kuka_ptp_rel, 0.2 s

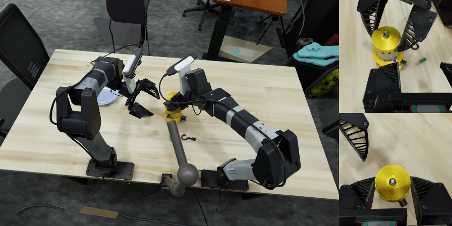R joints 35 76 58 -28 -10 -10, 299 1 173, 46 53 -71, 76 -65 0, 63. L joints -2 94 72 -82 60 106, 244 77 188, -15 -86 -49, -99 17 0, 80. Camera -170 -8 846, 50 3 -87, 9 -100 2

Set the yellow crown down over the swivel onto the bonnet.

R: PTP_REL {A1 0.06, A2 0.08, A3 0.33, A4 -0.01, A5 -0.03, A6 0.04}
R: GRIP(57.4)
